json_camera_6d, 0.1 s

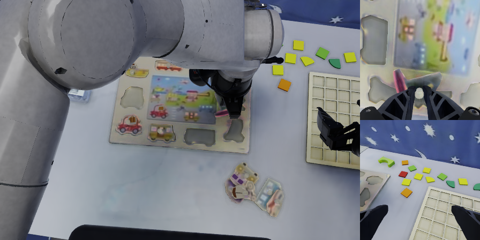R 311 -16 707, -18 -55 82, 98 -18 10, 82. L 102 -43 801, -1 34 94, -5 -94 34, 10. Camera 794, 0 -33 -94
{"right": {"position": [0.311, -0.016, 0.707], "rotation": [-0.093, -0.819, -0.567, 0.979, -0.178, 0.096], "gripper": 0.082}, "left": {"position": [0.102, -0.043, 0.801], "rotation": [-0.999, 0.039, -0.026, -0.045, -0.941, 0.335], "gripper": 0.010}}

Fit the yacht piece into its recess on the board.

{"right": {"position": [0.311, -0.016, 0.707], "rotation": [-0.093, -0.819, -0.567, 0.979, -0.178, 0.096], "gripper": 0.082}, "left": {"position": [0.118, -0.054, 0.806], "rotation": [-0.995, -0.097, 0.023, 0.100, -0.940, 0.327], "gripper": 0.000}}
